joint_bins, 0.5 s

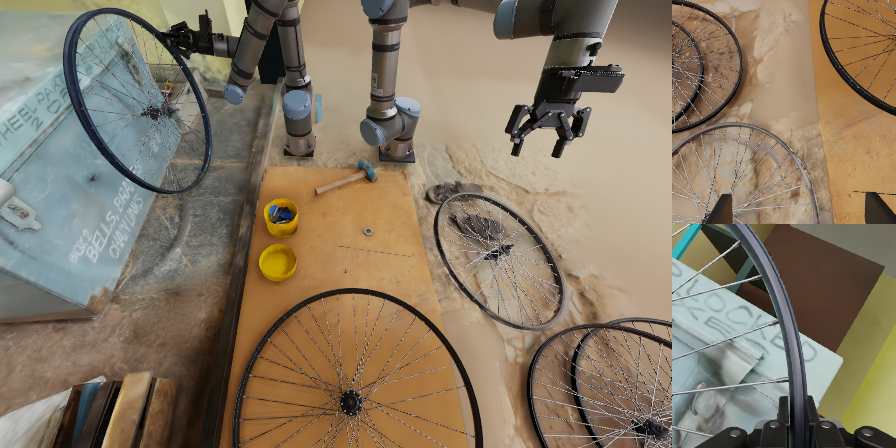R joints -176 -94 -145 71 105 -29, -35 -692 426, 32 -92 22, -84 -16 52, 13. L joints -50 -82 -93 -72 73 37, 534 405 447, 47 2 -88, 1 -100 -1, 88. Camera 1025 -19 831, -58 -1 -81, -6 100 3

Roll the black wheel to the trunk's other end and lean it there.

204 176 132 64 66 79 0 128 128 128 128 128 128 255
